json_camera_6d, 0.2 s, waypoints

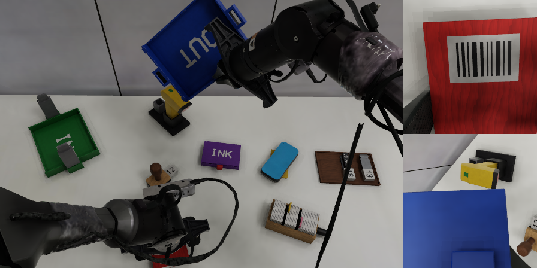R 37 -106 585, -41 9 91, 62 76 20, 3. L -70 221 665, -5 45 89, 96 -21 16, 72. Camera 688, 0 -59 -80
{"right": {"position": [0.037, -0.106, 0.585], "rotation": [0.673, -0.643, 0.367, 0.616, 0.761, 0.203], "gripper": 0.003}, "left": {"position": [-0.070, 0.221, 0.665], "rotation": [-0.263, -0.868, 0.421, 0.964, -0.213, 0.162], "gripper": 0.072}}

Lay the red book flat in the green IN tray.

{"right": {"position": [0.037, -0.106, 0.585], "rotation": [0.673, -0.642, 0.368, 0.616, 0.761, 0.203], "gripper": 0.000}, "left": {"position": [-0.071, 0.200, 0.645], "rotation": [-0.272, -0.867, 0.418, 0.961, -0.226, 0.158], "gripper": 0.031}}
